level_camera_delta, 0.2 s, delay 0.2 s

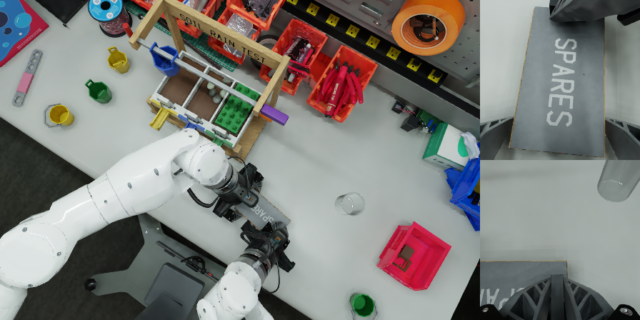R 103 882 -19, 44 77 46, 74 -2 -67, 10. L 23 901 50, 37 89 -28, -60 0 -80, 74. Camera 921, 0 98 18, 100 0 0

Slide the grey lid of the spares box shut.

R495500503502498502519 L500500499500501500508
